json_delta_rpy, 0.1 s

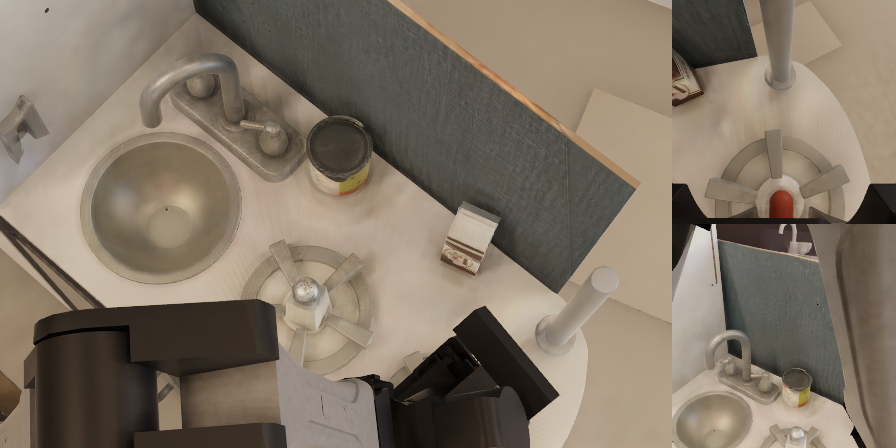R 272 -227 42, 55 -13 -82, -23 -97 0, 44. Camera 96 -246 1054, 25 20 -95, 63 -78 0

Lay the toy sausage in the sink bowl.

{"arm": {"position": {"x": 0.3, "y": -0.2, "z": 0.1}}}
